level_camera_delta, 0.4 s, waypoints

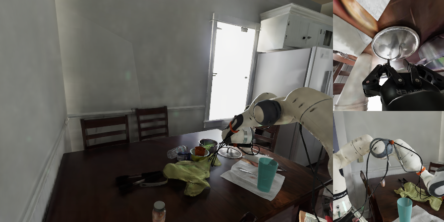R 514 516 1179, 8 81 58, -99 -1 15, 52. Camera 586, 1 21 98, 100 -3 0

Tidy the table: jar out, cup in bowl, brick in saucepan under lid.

R503503516499499499499
